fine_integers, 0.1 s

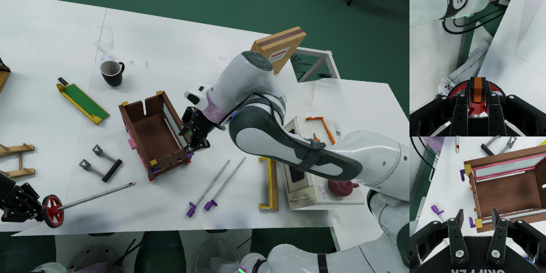R 423 -47 261, -14 35 -93, 95 30 -3, 52. L 218 363 130, -39 -57 -72, 75 25 -61, 23. Camera 150 11 868, 43 -18 -89, -2 -98 19
42304,-4722,26125,-16692,-22526,-2849,5244,21788,36298,12965,-15105,-24521,11638,2279

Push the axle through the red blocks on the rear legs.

42390,-4709,23945,-15861,-23853,-2453,5294,21946,37085,9305,-14067,-24331,11159,40
